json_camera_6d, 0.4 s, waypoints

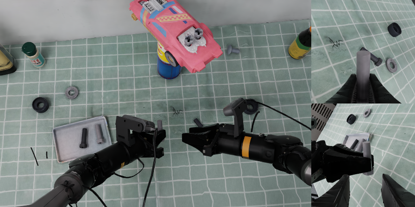R 85 76 826, -87 -11 49, 50 -26 83, 32. L 8 78 873, 69 -29 66, 72 19 -66, 10. Camera 953, 0 -32 -95
{"right": {"position": [0.085, 0.076, 0.826], "rotation": [-0.040, -0.959, -0.282, 0.499, -0.263, 0.825], "gripper": 0.032}, "left": {"position": [0.008, 0.078, 0.873], "rotation": [-0.067, -0.936, -0.346, 0.723, 0.193, -0.663], "gripper": 0.010}}

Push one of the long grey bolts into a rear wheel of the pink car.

{"right": {"position": [0.082, 0.072, 0.827], "rotation": [-0.051, -0.961, -0.273, 0.475, -0.264, 0.840], "gripper": 0.031}, "left": {"position": [0.035, 0.090, 0.853], "rotation": [-0.041, -0.959, -0.280, 0.527, 0.217, -0.822], "gripper": 0.000}}
